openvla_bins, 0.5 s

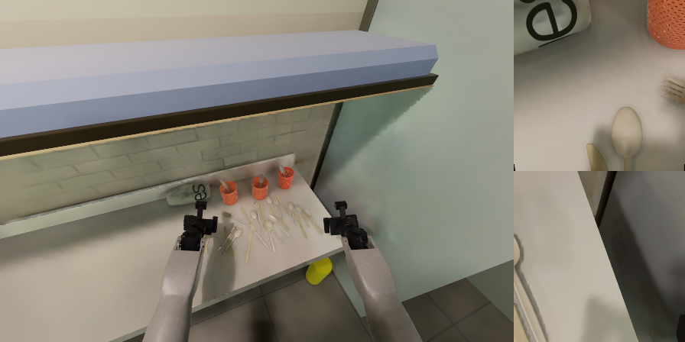R 360 220 827, 9 -9 99, 99 -12 -10, 90. L -242 215 823, -9 -12 99, 99 10 10, 89. Base. Camera 849, 0 -72 -70

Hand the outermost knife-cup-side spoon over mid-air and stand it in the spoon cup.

128 128 128 128 128 128 251 128 128 128 128 128 128 252 142 115 133
